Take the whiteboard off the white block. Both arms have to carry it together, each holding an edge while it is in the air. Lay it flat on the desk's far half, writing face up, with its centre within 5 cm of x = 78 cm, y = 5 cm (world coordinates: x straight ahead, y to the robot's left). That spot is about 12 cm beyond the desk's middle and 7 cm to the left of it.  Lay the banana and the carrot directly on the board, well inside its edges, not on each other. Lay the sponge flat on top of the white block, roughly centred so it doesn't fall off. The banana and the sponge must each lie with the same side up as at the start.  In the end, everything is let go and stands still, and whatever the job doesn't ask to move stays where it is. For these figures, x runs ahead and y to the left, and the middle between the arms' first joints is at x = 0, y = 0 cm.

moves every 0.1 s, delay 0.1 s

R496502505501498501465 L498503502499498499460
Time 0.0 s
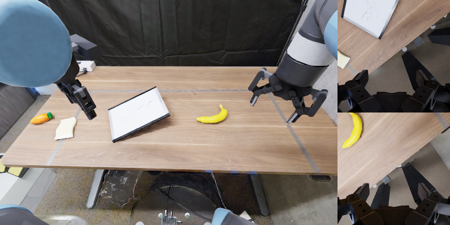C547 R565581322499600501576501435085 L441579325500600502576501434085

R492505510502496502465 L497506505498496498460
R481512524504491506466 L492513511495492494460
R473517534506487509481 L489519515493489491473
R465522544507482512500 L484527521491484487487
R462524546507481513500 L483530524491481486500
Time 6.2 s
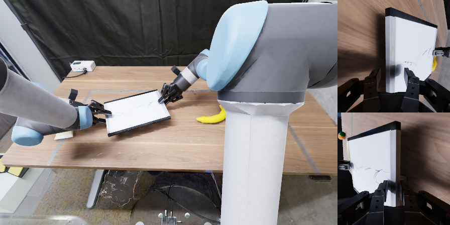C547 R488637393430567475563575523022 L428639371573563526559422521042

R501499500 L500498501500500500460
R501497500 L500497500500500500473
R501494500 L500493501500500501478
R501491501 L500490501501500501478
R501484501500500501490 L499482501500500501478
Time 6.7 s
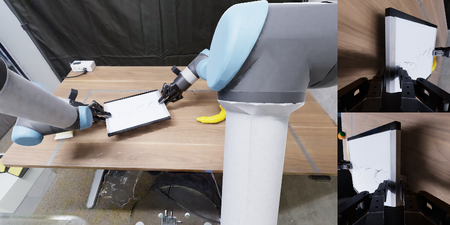C547 R489637392430566475563575522022 L429638371573563526559422522023

R501479501 L499476501
R500479502 L499477502500500502490
R500484502 L499483502
R500490502 L499490503
R500492502 L499494502
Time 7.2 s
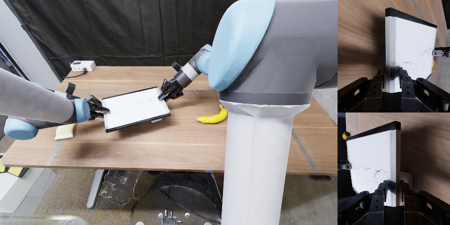C547 R489632392429566474562575522022 L429631370572564525560424522022

R500494502 L499496502
R500495502 L499496502
R500495502 L499497502
R500495502 L499497502
R501496501 L499498501
R501497501
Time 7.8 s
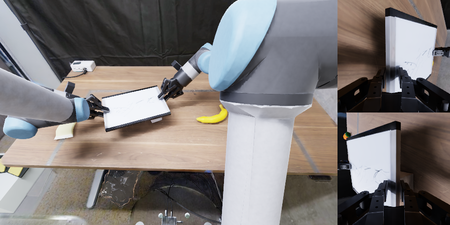C547 R489630393429566474562575522022 L429630371572564526561423522022

hold
hold
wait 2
R504500504499501500490 L503500506
R508500508500502501490 L506500512500501500490
R517502519500505501490 L514502528501504500490
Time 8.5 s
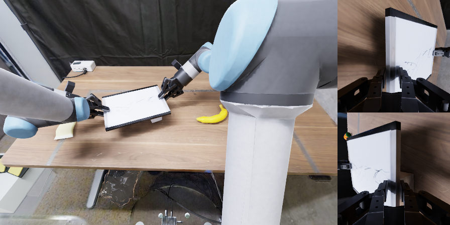C547 R489630393429566474562575522022 L429630371572564526561423522022

R524504527501506501490 L519503540501507500490
R533505535501508500490 L527505553501509500490
R536506538501509500490 L530505557501509500490
R538506541501510500490 L532506560501509500490
R537507541501510501490 L532505561501509501490
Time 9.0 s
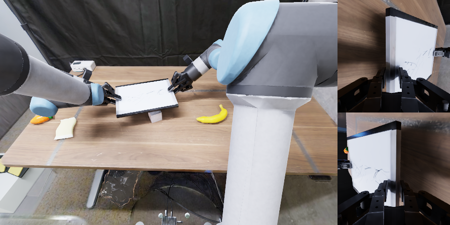C547 R502630407426566484564575517022 L439630393574564519563423513022

R537507541501510501490 L533505561501510500490
R537507540501510501490 L533506561501510500490
R536507540500510500490 L533507560501510500490
R536507540501510500490 L534507560501510500490
R532509536501509500490 L530508554502508500490
